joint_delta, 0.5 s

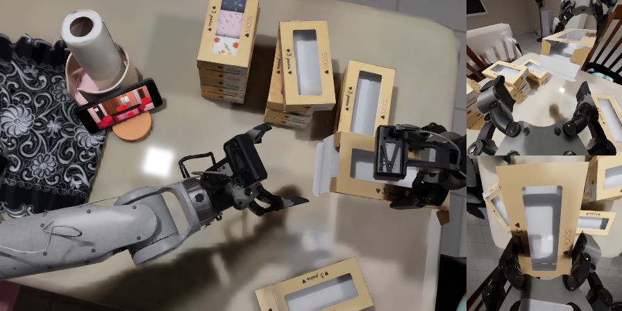R joints 59 -86 -97 -95 -16 -45 -36, 417 -201 244, -5 43 -90, 100 8 -2, 108. L joints 51 -47 -19 -115 49 14 -1, 400 -40 226, 62 -78 -12, -79 -62 -4, 120. Camera 227 14 884, 24 5 -97, 22 -98 0

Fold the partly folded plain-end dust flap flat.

R500500500500500500500495 L502486505509507507499501
